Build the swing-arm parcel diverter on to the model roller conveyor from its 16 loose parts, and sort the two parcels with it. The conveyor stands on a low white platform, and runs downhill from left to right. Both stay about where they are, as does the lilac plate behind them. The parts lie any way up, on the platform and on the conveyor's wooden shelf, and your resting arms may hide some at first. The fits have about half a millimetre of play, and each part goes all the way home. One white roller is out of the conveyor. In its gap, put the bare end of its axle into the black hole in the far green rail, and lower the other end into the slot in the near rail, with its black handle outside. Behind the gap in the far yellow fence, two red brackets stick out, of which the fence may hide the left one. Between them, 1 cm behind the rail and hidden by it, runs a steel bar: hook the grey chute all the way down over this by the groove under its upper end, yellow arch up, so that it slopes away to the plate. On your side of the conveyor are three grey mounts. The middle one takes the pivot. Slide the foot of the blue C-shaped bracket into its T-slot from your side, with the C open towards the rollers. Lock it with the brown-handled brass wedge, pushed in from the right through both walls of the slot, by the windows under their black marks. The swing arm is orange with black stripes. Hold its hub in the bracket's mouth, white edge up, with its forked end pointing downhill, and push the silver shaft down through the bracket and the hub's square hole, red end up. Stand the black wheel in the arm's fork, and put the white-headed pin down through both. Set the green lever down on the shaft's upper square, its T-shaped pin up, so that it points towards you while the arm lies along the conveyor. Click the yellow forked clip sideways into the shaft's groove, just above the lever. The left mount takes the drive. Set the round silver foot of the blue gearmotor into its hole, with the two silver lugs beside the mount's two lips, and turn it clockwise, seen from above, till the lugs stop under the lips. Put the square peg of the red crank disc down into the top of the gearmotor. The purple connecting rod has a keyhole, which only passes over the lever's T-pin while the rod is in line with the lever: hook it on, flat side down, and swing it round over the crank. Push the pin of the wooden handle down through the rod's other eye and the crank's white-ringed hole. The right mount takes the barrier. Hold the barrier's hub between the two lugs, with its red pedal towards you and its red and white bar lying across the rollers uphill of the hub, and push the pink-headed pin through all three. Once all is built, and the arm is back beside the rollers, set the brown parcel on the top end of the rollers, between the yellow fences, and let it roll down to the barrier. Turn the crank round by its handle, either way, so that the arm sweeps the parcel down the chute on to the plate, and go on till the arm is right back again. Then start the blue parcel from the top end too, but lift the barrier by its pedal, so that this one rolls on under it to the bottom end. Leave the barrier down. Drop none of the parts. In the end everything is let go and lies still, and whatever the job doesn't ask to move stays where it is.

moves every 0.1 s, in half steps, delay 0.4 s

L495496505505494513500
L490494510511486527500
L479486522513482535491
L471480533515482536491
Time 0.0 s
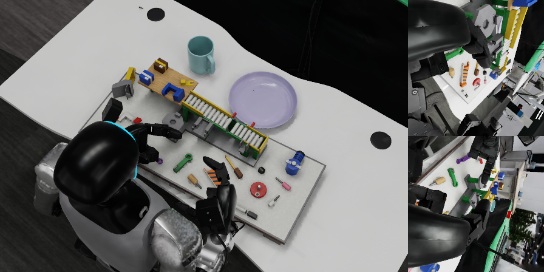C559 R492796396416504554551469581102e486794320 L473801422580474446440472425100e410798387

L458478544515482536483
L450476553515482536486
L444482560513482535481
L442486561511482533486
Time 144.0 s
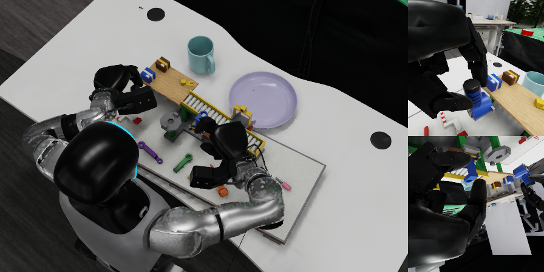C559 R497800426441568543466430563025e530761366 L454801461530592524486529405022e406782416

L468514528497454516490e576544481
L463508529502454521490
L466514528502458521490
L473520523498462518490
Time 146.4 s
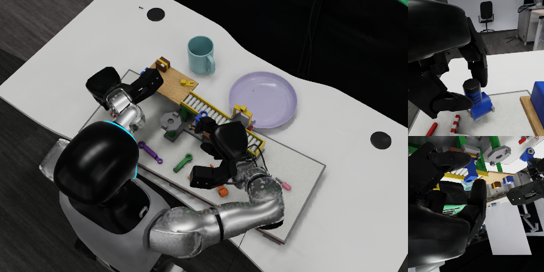C559 R497800426441568543466430563025e530761366 L441818472500597523538521410022e434794409

hold
hold
L500504500
L500510500
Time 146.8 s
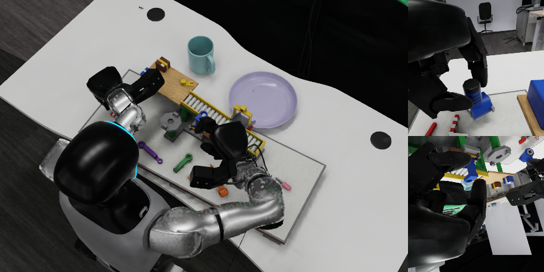C559 R497800426441568543466430563025e530761366 L441817472500597524538522410022e434794409

L500514500500498500490
L498518498
L498520498498496498490
L498518500
L498520500
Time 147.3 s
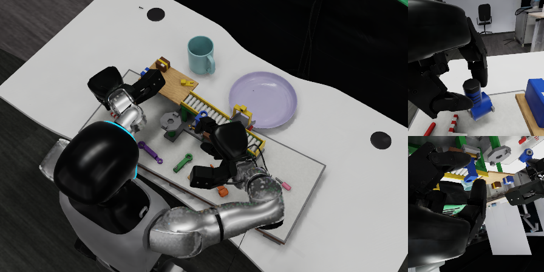C559 R497800426441568543466430563025e530761366 L442818472499597525537523410022e435795408

L498516500500498500490
L500512498
L500508498
L500504500
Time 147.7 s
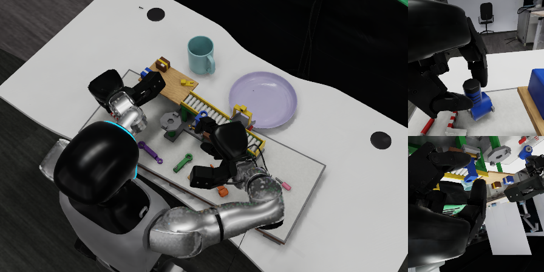C559 R497800426441568543466430563025e530761366 L441820472500597525539523411022e436795408

L502504498
L502504498
hold
hold
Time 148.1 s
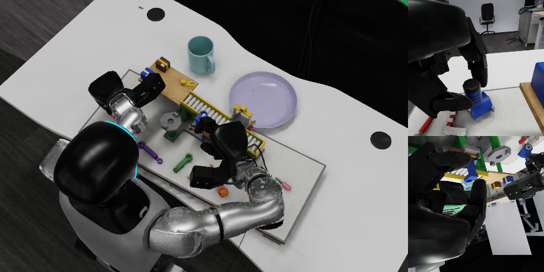C559 R497800426441568543466430563025e530761366 L441822472499597525539523411022e436795407

hold
hold
hold
L500500500498500500523
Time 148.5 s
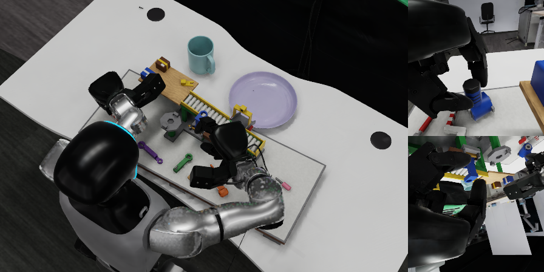C559 R497800426441568543466430563025e530761366 L441822472499597524539523411022e436795407

L500500500498500500523
L493496496498498500517
L486492491500498500512
L473482484502500500509
L463476480502500502507
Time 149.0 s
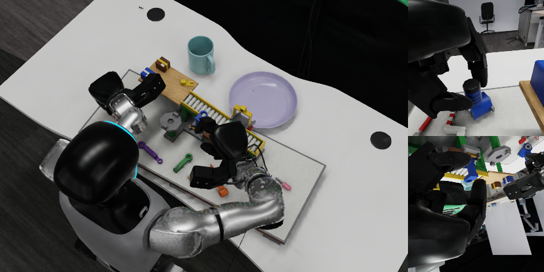C559 R497800426441568543466430563025e530761366 L441822472500597524540522411028e436795407

L474460488504504503506
L490450498504508503505
L499458504503522507505
L504472503501532513505e469502493
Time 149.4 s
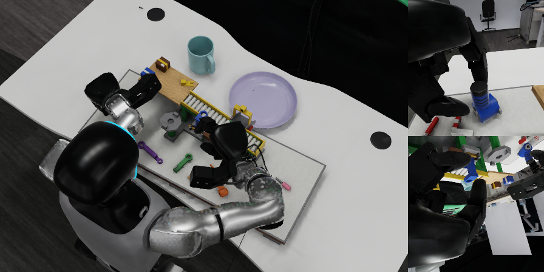C559 R497800426441568543466430563025e530761366 L437821470500597523540521411034e432796407

L505480503503540515506e466504489
L507480508503542515506
L505480507503542515506
L509486504499544512506
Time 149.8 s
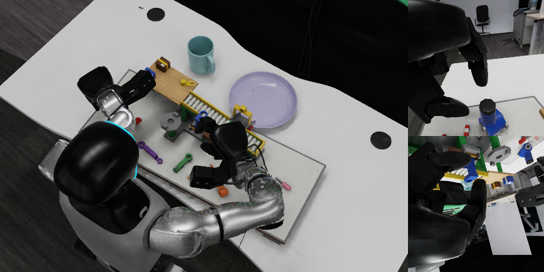C559 R497800426441568543466430563025e530761366 L436814470499597524528524407035e425796407

L508488502499544512506
L507490504501542513506
L507490504501542513506
L505490503502540511506
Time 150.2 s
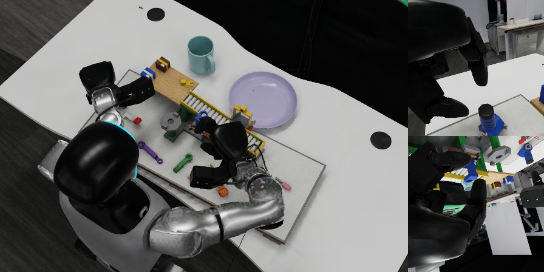C559 R497800426441568543466430563025e530761366 L437811471496596527504527404036e419795406

L501492504502540511506
L501492504502540511506
L500494502502540511506
L498498502502540511506
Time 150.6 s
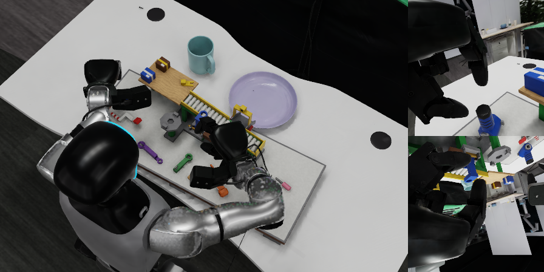C559 R497800426441568543466430563025e530761366 L439809471495596529472526408037e411793407

L496500501502538511506
L495500503502538511506
L494504501502538511506
L492506500500538510506
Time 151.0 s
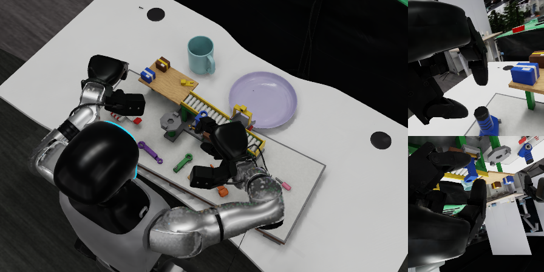C559 R497800426441568543466430563025e530761366 L441809471495595532446524420039e405789408

L492508498500538510506
L492510498500538510506
L494508499502538511506
L492510498502538511506
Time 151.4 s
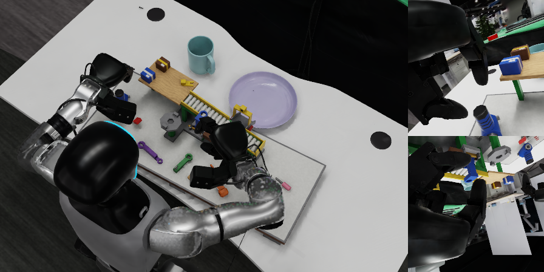C559 R497800426441568543466430563025e530761366 L441810471495594535425519437040e400784410

L492512498500538510506
L490514500500538510506
L488516499502538511505
L484518499501536513505
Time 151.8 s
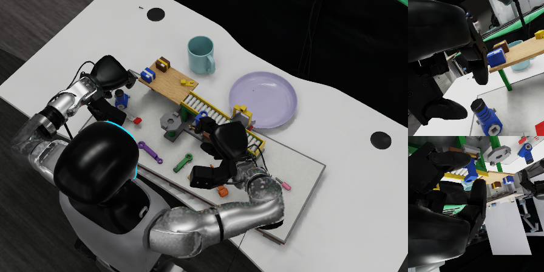C559 R497800426441568543466430563025e530761366 L441813470496593536409512460041e399780413

L484518499501536513505
L484518501501536513505
L484522501500522508505
L483522503499508504505
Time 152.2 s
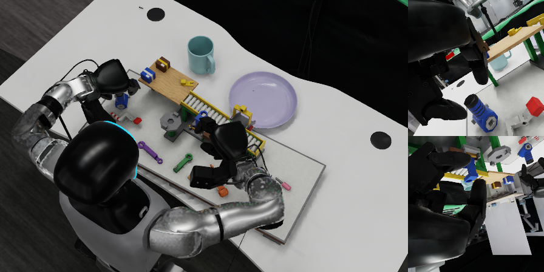C559 R497800426441568543466430563025e530761366 L442816469499592538401505486042e400776417

L487516505498498498505
L492510509501496496505
L494508509501496496505
L494506511
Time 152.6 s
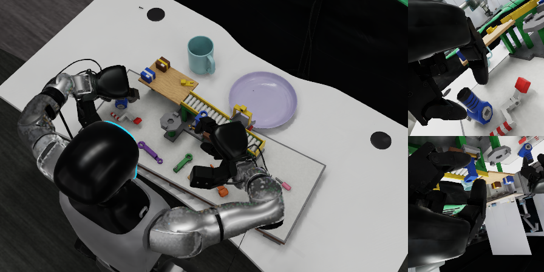C559 R497800426441568543466430563025e530761366 L440821468499592538400497505042e403774421

L493506513503496496500
L494500511503494496500
L494496511503494496500
L496490511501494494500
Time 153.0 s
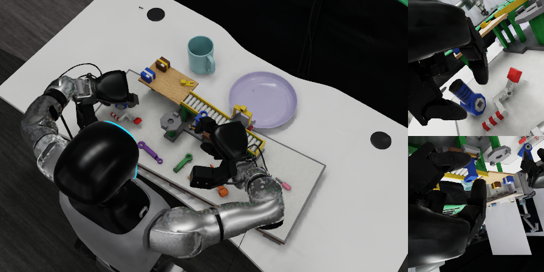C559 R497800426441568543466430563025e530761366 L440824467500593538400497507043e405775421

L494492509501494496500
L494490509501492496500
L496490509501492496500
L498490510501494494500
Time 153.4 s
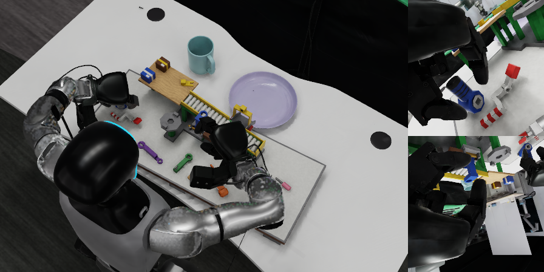C559 R497800426441568543466430563025e530761366 L440826467500592538400497507043e406775421

L496494507
L499496504
L500496502
hold
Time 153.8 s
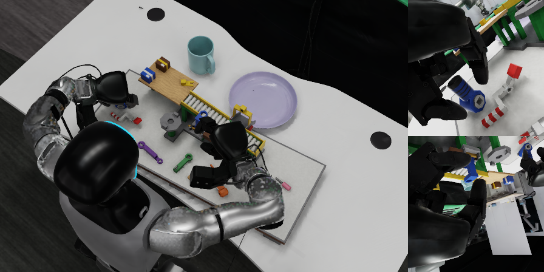C559 R497800426441568543466430563025e530761366 L439825468500592538400497506043e406775421

hold
hold
hold
L501506504500490502500
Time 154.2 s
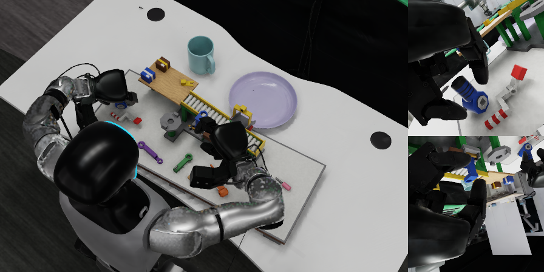C559 R497800426441568543466430563025e530761366 L439824469501592539400499504043e406775421

L503510507500480500500
L504514511498474498500
L506514511498476498500
L504508509500484498500
L500510508500490500500
L503512507
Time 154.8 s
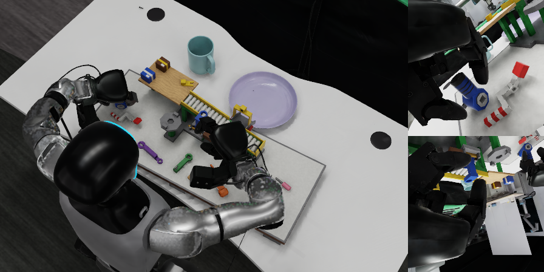C559 R497800426441568543466430563025e530761366 L439826469496592538400498495043e405776420

L503512505
L499514504
L501514504
L502514500500502500493
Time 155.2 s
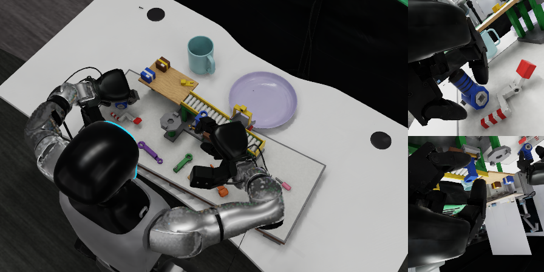C559 R497800426441568543466430563025e530761366 L440828471494593537401499487043e407778420

L500512498500502502493
L503508496500502502460
L503506496500502502460
L504502499502502502470
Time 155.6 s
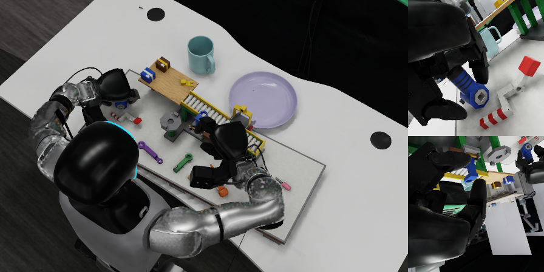C559 R497800426441568543466430563025e530761366 L439829472494592538401499486043e408778421

L504504499500502502470
L505504497500502500470
L501504496
L501502496
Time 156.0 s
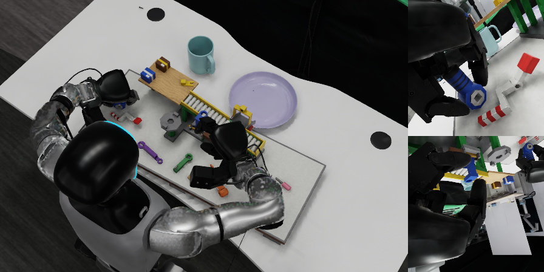C559 R497800426441568543466430563025e530761366 L439830472494592538401499486034e409779421

L501502496
L501502496
hold
hold
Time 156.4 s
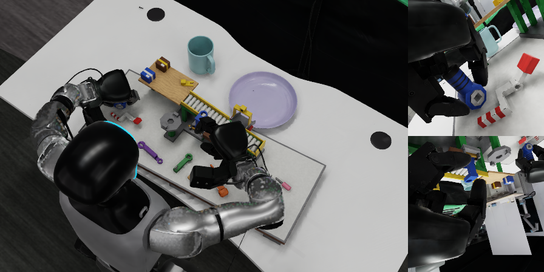C559 R497800426441568543466430563025e530761366 L440830472494592538401499486033e409779421

hold
L500500498500490502490
L500496498500480500490
L500494498498474500490
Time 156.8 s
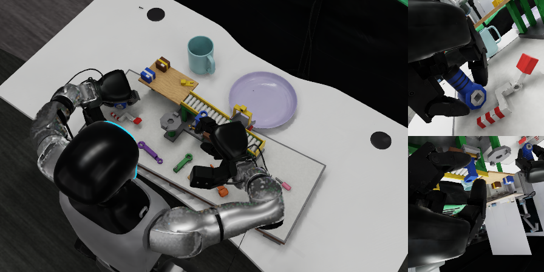C559 R497800426441568543466430563025e530761366 L440830472494592538401500486033e408779420

L502494500498472498490
L504494503500470498490
L504494503500470498490
L503494505500480498490
L503494505501490496490
